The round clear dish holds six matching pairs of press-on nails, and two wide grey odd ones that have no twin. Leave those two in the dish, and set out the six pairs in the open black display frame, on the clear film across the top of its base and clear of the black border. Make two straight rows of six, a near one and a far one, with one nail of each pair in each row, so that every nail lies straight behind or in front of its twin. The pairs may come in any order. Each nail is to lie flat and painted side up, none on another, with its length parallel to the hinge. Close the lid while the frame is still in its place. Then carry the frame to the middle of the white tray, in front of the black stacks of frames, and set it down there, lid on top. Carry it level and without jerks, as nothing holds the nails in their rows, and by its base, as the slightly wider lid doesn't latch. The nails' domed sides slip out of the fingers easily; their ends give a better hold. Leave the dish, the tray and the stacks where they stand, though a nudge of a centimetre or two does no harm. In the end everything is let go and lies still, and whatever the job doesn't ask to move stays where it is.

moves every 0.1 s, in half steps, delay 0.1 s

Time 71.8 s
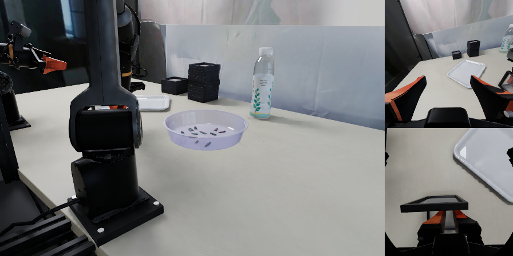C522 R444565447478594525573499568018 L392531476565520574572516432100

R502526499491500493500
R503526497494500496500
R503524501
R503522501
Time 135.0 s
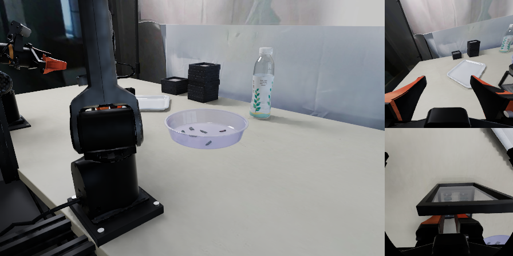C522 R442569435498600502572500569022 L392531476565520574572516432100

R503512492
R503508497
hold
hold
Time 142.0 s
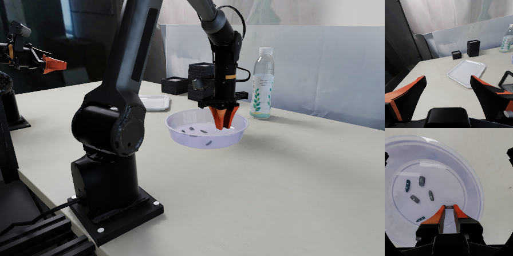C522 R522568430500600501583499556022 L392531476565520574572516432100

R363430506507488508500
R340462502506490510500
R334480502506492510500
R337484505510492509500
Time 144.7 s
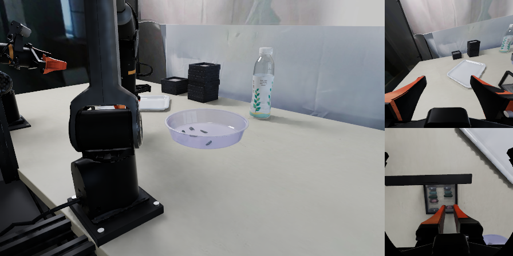C522 R452566439489599512572499569022 L392531477565520574572516432100

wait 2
R494504502493500494500
R490506506484500487500
R488512509481502484500
R496520506479500480500
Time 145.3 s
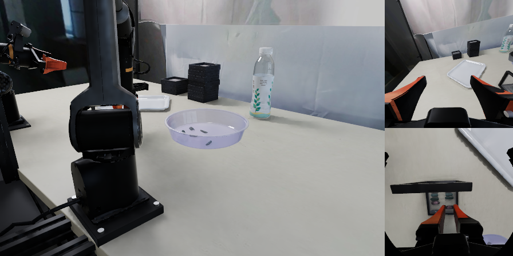C522 R450566440492599508572500569022 L392531477565520574572516432100

R503524501486500486500
R506524498490500491500
R506524498494500496500
R506524498
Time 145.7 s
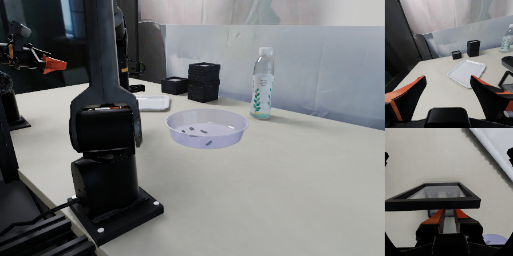C522 R449568440497600502572501569022 L392531477565520574572516432100

R506522500
R504520500
R504518500
R506516500
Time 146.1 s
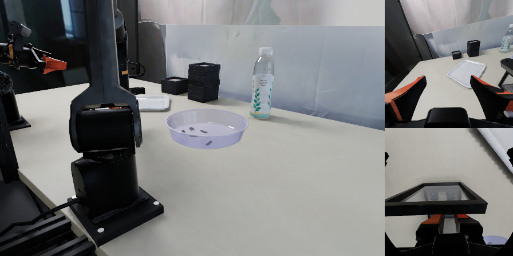C522 R449569440497600501572501569022 L392531477565520574572516432100

R506514500
R504512500
R504512500
R504512500
R504510500
R503506501
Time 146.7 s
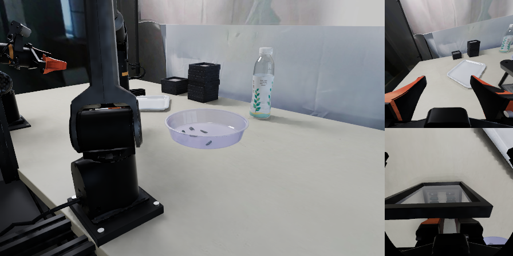C522 R449571440498600500572502569022 L392531477565520574572516432100

R503504501
hold
hold
hold
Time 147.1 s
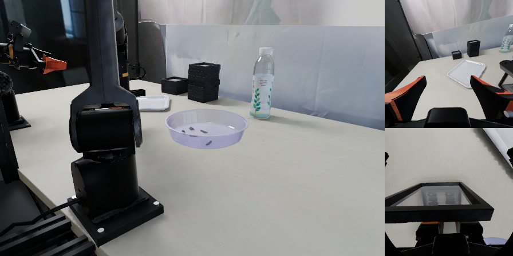C522 R449571440498600500572501569022 L392531477565520574572516432100

hold
R500500500500500500514
R500500500500500500507
hold
hold
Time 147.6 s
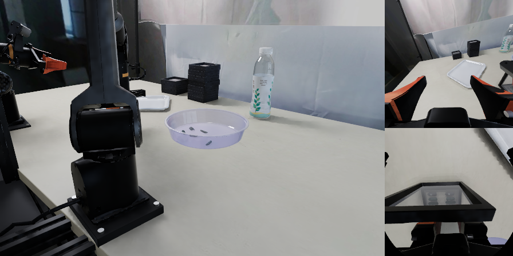C522 R449571440498600500572501569029 L392531477565520574572516432100

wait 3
R505476496
R508452493
R522428485500518500500
R536412482500538500500
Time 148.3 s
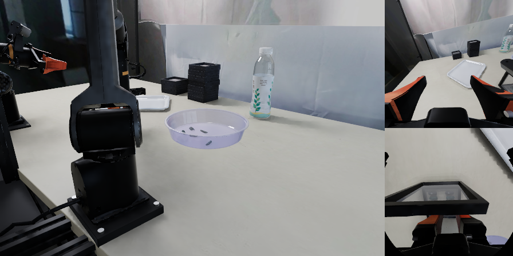C522 R450569440498600501573501569029 L392531477565520574572516432100

R566426481500560500508
R586446480500574500508
R601468478500580500505
R606484474498580501500
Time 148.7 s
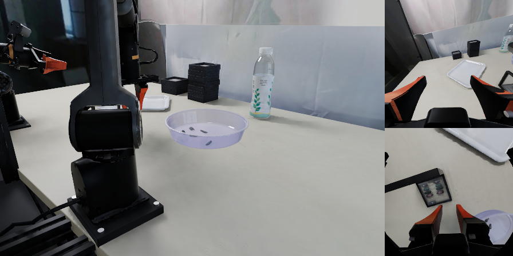C522 R460559438499600502591500542036 L392531477565520574572516432100

R606490474498580501500
R607490476499580503500
R607490478501580502500
R605490479501580502500
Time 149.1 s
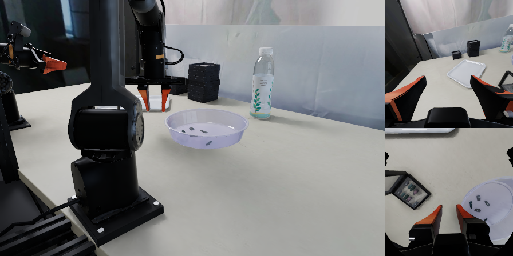C522 R479558434499600501600501498037 L392531477565520574572516432100

R604490479500580500500
R604490479498582501500
R604500481500582500500
R601512485500580500500
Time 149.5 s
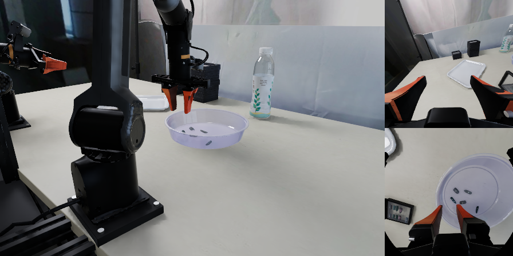C522 R499558430500600502586501448037 L392531477565520574572516432100

R577536488498562501500
R553552493498546501500
R530548501502524499500
R518540502502510499500
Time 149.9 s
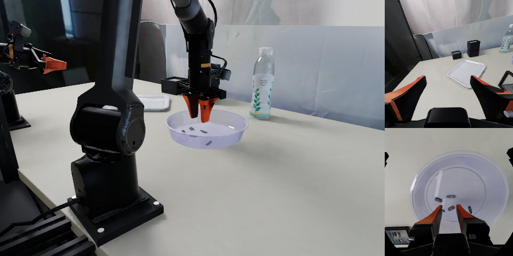C522 R508564428499600500568500426037 L392531477565520574572516432100

R509522501
R504510500
R503502501
hold
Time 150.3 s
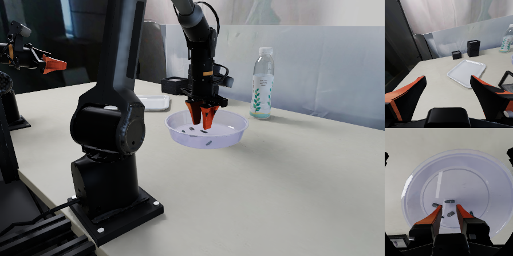C522 R510568428500600501566501425037 L392531477565520574572516432100

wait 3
R505510502
R508520505
R506524504
R504522505
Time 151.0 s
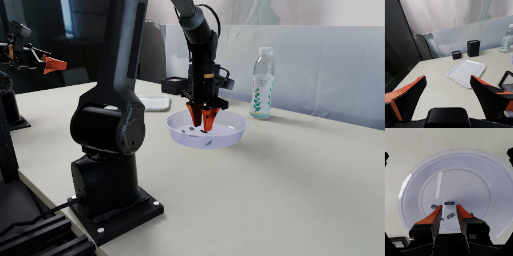C522 R510570428499600500565501424037 L392531477565520574572516432100

R501518504
R500514500
R500512500
R499510498
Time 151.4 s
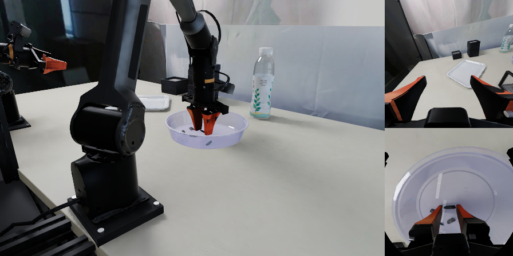C522 R511573429500600501565501424037 L392531477565520574572516432100

R499508498
R500506500
R500506500
R499506498
R499506498
R500506500
R500506500
R499506498
R499506498500500500486
R500506500500500500486
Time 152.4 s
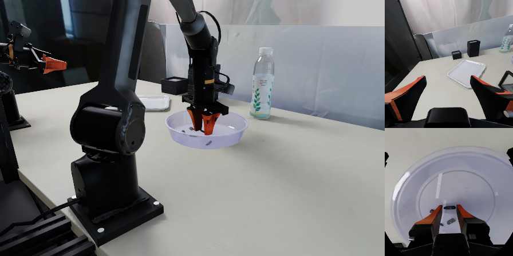C522 R511573428500600501565501424034 L392531477565520574572516432100

R498506501500500500492
R496504501
R496504501
R496504501
R494492500501500502507
R492478501
R489454500503484501500
R485430501503468501500
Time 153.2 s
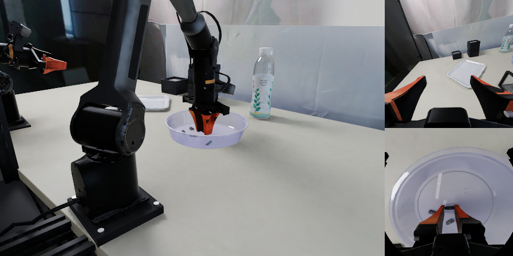C522 R511573429500600501566501425026 L392531477565520574572516432100

R465408503506444500500
R446400504508430499500
R417422506509420501500
R392452503507416502500
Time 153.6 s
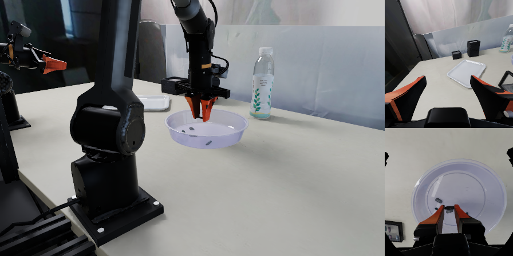C522 R508561430501600505585502447026 L392531477565520574572516432100

R380476499507414502500
R378484500507416502500
R381484507511416500500
R382484511513416501500
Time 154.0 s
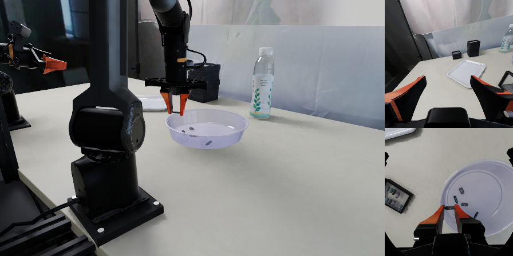C522 R489559429497600506600503491026 L392531477565520574572516432100

R382484511513416501500
R382484511513416501500
R385496519513416501500
R389510523513416501500
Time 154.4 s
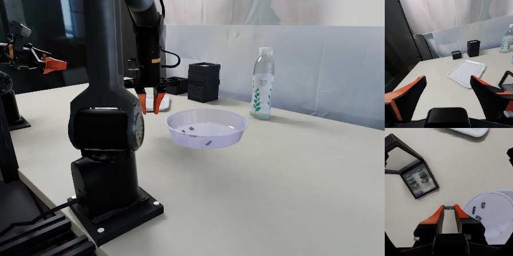C522 R470559431493599510592503538026 L392531477565520574572516432100

R406526530511436502500
R421540535507456502500
R444532532505480502500
R460520530505492502500
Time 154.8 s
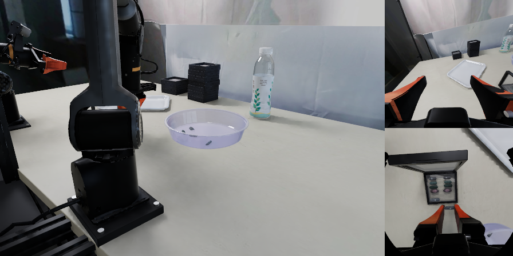C522 R455565434489599510574501568026 L392531477565520574572516432100

R476504522
R484494515
R487488511
R488486509
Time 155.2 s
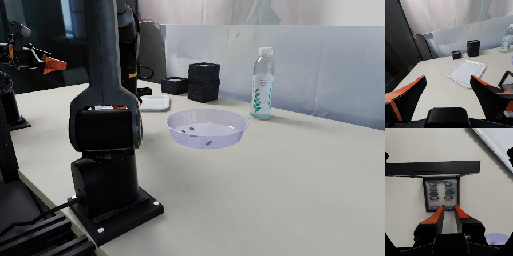C522 R453568437489599511572500569026 L392531477565520574572516432100

R490486508
R490488508
R491488505
R493492503
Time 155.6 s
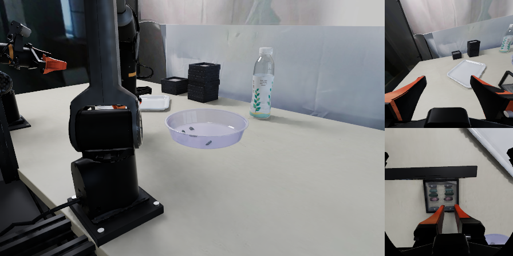C522 R452567438489599512572500569026 L392531477565520574572516432100

R496494500
R499496498
R501496497
hold
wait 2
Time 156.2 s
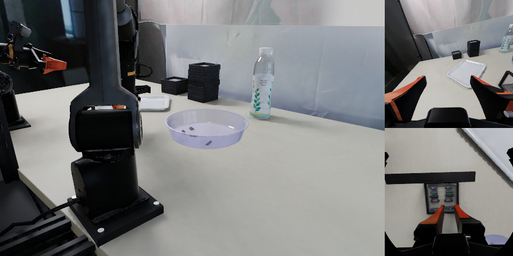C522 R452567438488598513572500569026 L392531477565520574572516432100

hold
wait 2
R507502495491500493500
R512504491483500485500
R515510488480500482500
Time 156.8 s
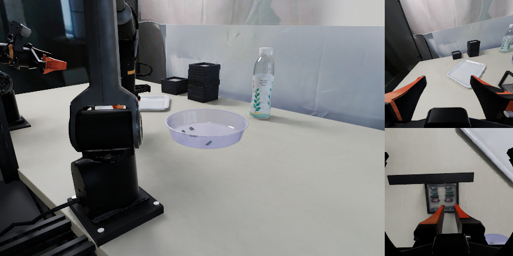C522 R452565438490599510573500569026 L392531477565520574572516432100

R518520485479500480500
R513524489486500486500
R510524492491500493500
R506524498496500495500
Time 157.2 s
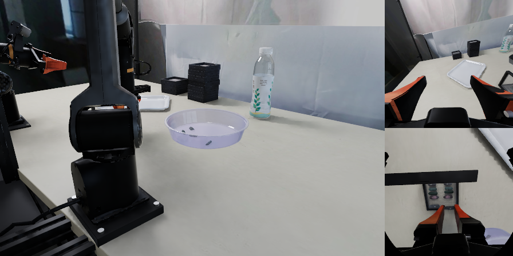C522 R453567437497600503573500568026 L392531477565520574572516432100

R504522499
R504522499
R504522499
R506520498
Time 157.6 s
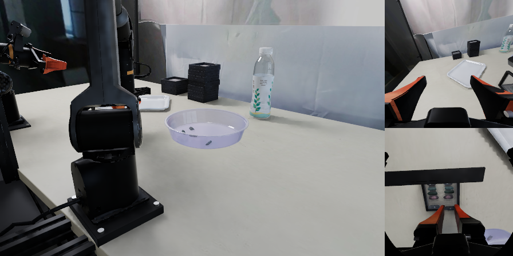C522 R453569436498600501573501568026 L392531477565520574572516432100

R506518498
R504516499
R504516499
R504516499
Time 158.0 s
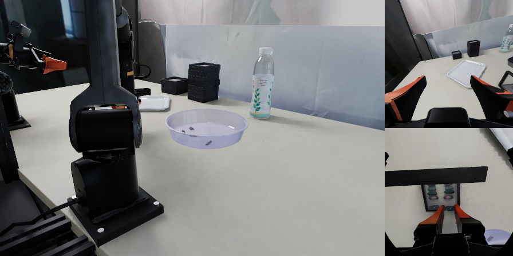C522 R454570436498600501573501568026 L392531477565520574572516432100

R504512499
R502506499
hold
hold
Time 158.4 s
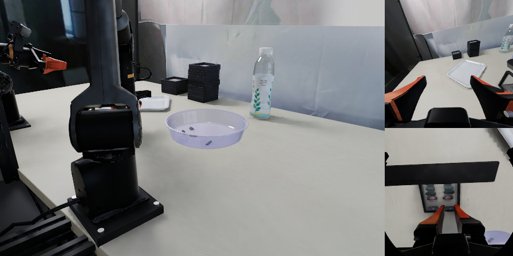C522 R454571436499600501573500568026 L392531477565520574572516432100

hold
R500500500500500500514
R500500500500500500507
hold
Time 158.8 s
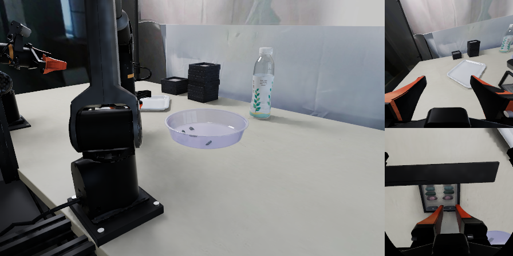C522 R454571436499600501573500568034 L392531477565520574572516432100

hold
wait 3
R504478494
R507454491
R532426477500494500500
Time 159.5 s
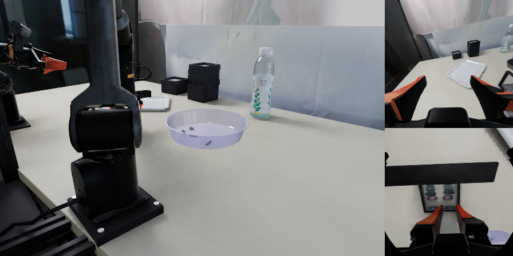C522 R454570436499600502573500568033 L392531477565520574572516432100

R553404465498488501500
R594426449497482499507
R623458435497478497507
R639484427497474497500
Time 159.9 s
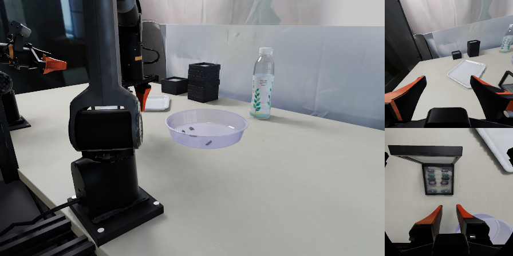C522 R463558432499600503569499572038 L392531477565520574572516432100

R645492427497472497500
R645492431499472498500
R645492431499472498500
R642500435501472497500
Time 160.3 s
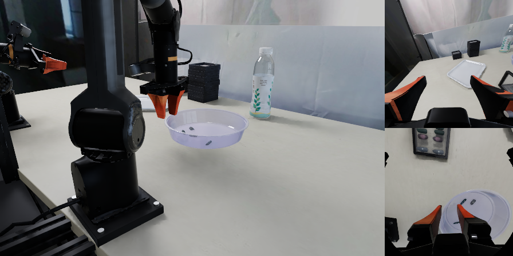C522 R487558419499600500559501580040 L392531477565520574572516432100

R640508435501472497500
R606532453501478497500
R573556468501482497500
R538558483500490500500
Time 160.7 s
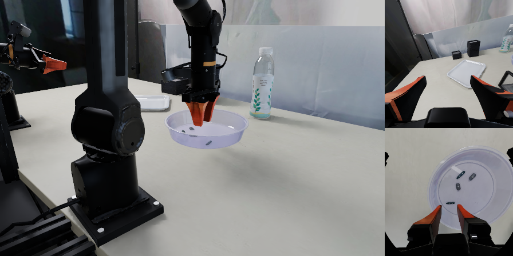C522 R509562410500600500548500588040 L392531477565520574572516432100

R519548493500494500500
R509524496
R504510499
R503502497
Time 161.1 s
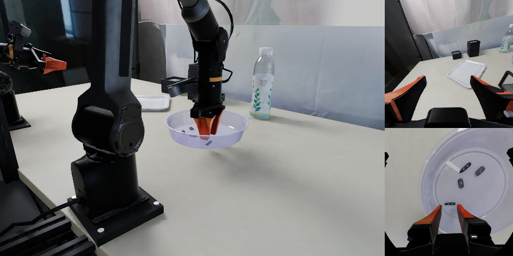C522 R511568409501600500546499589040 L392531477565520574572516432100

R503502497
R503502497
R503502497
hold
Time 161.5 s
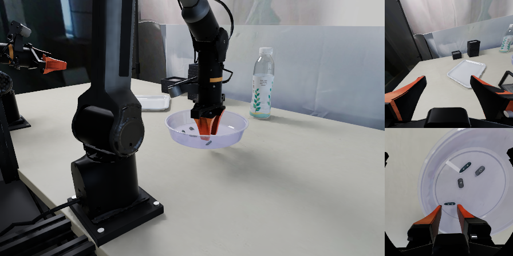C522 R511568409501600500546499589040 L392531477565520574572516432100

hold
hold
hold
hold
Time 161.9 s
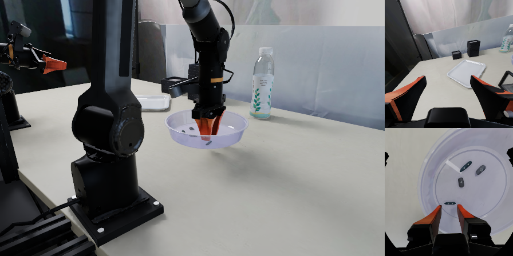C522 R511568409501600500546500589040 L392531477565520574572516432100

R501510502
R501520504
R501524504
R501524504
R501518502
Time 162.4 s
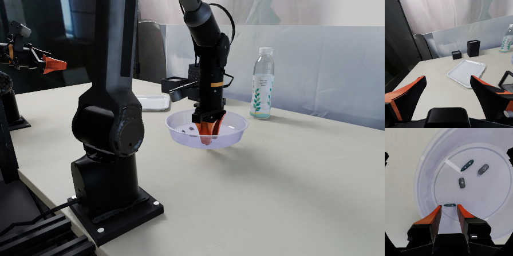C522 R511572409500600500546500589040 L392531477565520574572516432100

R501514502
R501512502
R501510502
R501506502
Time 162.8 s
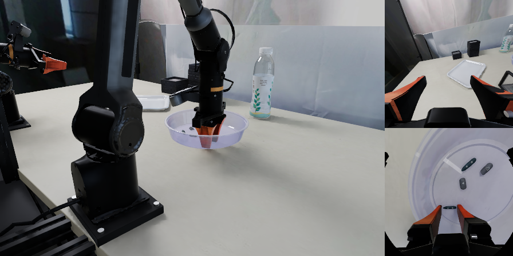C522 R511573409500600500546500589040 L392531477565520574572516432100

R501506502
R501506502
R501506502
R501506502
R501506502
R501506502
R501506502
R501506502502498499485
R501506502500498500485
R501506502502500499492
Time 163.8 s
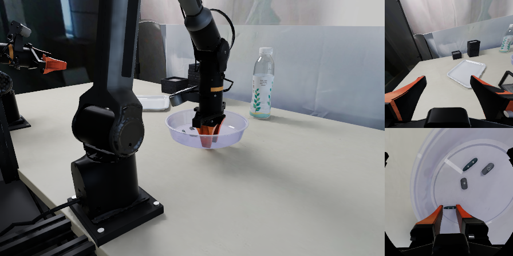C522 R511573409500600500545500589031 L392531477565520574572516432100

R501504502
R501504502
R501504502
R499492503
R497480503
R493448503503504501500
R487416505503508503500
R446400516504514505500
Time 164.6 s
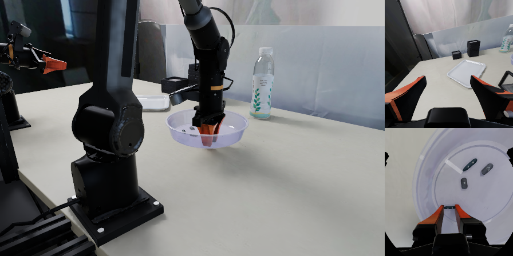C522 R511571409501600501545499589029 L392531477565520574572516432100

R407402525505520509500
R368432531506522510500
R351458536507524512500
R344478534505524513500
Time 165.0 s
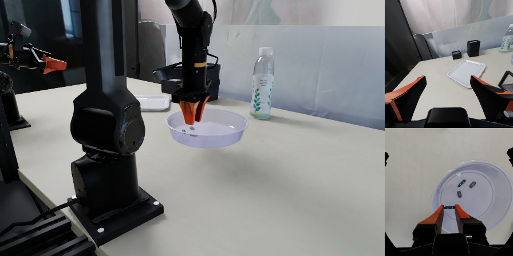C522 R495559415497600505554497584029 L392531477565520574572516432100

R341486533505526513500
R342484535507526512500
R344482539509526512500
R350494545511526511500
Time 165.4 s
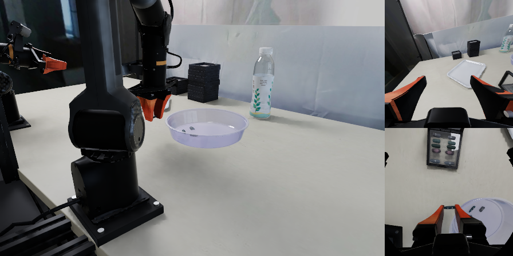C522 R469559420492599506563500578029 L392531477565520574572516432100

R353506552511528511500
R382524556508522510500
R409534554505514509500
R443528541504508505500
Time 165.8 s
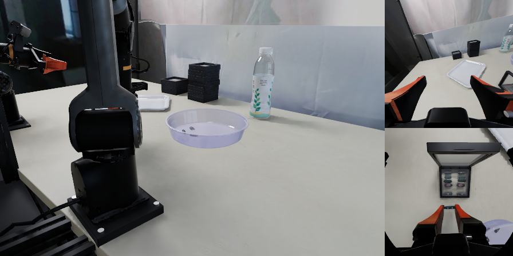C522 R451563426489599510571501571029 L392531477565520574572516432100

R461518532505504502500
R476500522
R487490516
R491486510
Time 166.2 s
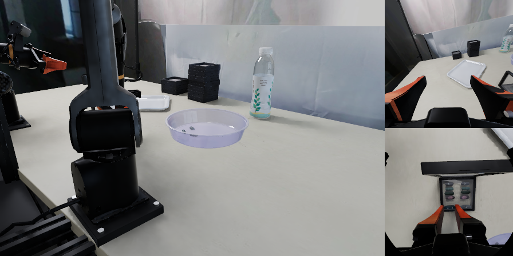C522 R446568430489599511572501569029 L392531477565520574572516432100

R493484509
R492484507
R492486507
R493488505
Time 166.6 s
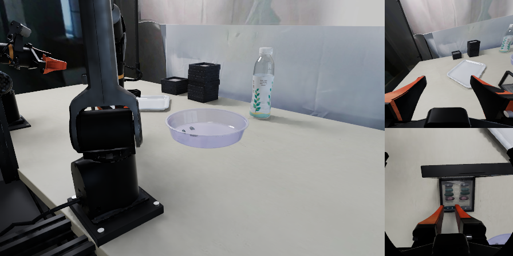C522 R445568430488599511572501569029 L392531477565520574572516432100

R495490504
R498492501
R500492500
R499496498
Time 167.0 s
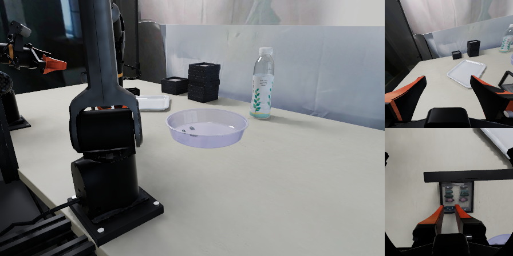C522 R445567431488598513573500569029 L392531477565520574572516432100

hold
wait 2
R502500499491500493500
R503502501483500485500
R504508500480500482500
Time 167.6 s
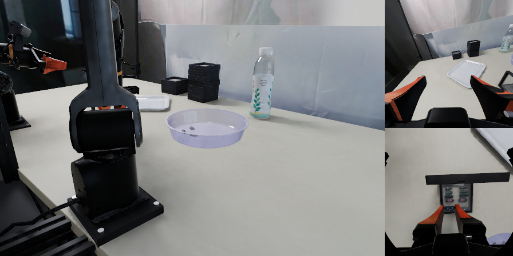C522 R444566432489599512573500569029 L392531477565520574572516432100

R507520495478498481500
R508524493484498487500
R506526493490500491500
R505524496494500496500
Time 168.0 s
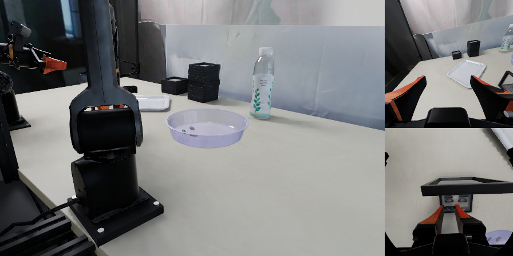C522 R444567432497600503572500569029 L392531477565520574572516432100

R503524497
R504522499
R504520499
R503518497
